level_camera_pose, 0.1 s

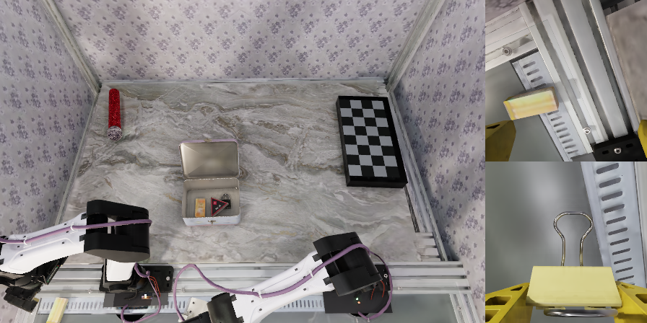R -53 900 57, -8 100 3, 27 -1 96, 51. L -502 852 152, -17 99 5, 36 1 93, 84. Camera 952, -1 86 51, 100 1 0
R487725264492600503527499596051 L374713288483599505536501593084

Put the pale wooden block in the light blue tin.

R487725264492600503527499596044 L376716282482598508533498594086
